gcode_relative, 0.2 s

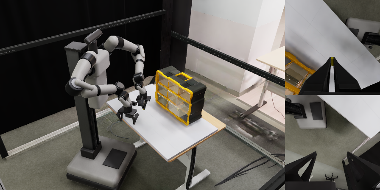R 303 -198 204, -1 -4 -100, 100 -4 -1, 89. L 320 75 121, 9 -13 -99, -99 -15 -7, 7. Camera 831 -1395 1307, -28 78 -56, 94 34 0

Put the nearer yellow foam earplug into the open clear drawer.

T2 G91 G1 X9.4 Y0.5 Z6.9 A1.0 B0.2 C-1.6 S7.4
